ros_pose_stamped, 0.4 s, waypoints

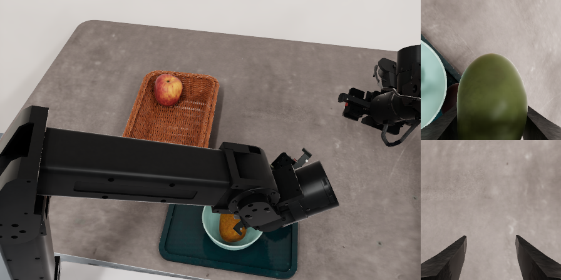R 437 -237 123, 51 28 -82, 0 -95 -32, 46. L 228 -70 144, 67 -15 -72, 54 -58 62, 46. Camera -130 -2 702, 62 9 -78, 14 -99 0
right_pose: {position: {x: 0.4371, y: -0.2374, z: 0.1234}, orientation: {x: -0.952, y: 0.042, z: -0.258, w: 0.159}}
right_gripper: {position: 0.0455}
left_pose: {position: {x: 0.2277, y: -0.0696, z: 0.1441}, orientation: {x: 0.838, y: 0.401, z: 0.293, w: 0.228}}
left_gripper: {position: 0.0459}

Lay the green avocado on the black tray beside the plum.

right_pose: {position: {x: 0.4368, y: -0.2376, z: 0.1228}, orientation: {x: -0.952, y: 0.044, z: -0.256, w: 0.160}}
right_gripper: {position: 0.0464}
left_pose: {position: {x: 0.1527, y: -0.1105, z: 0.0841}, orientation: {x: 0.860, y: 0.328, z: 0.316, w: 0.231}}
left_gripper: {position: 0.0022}
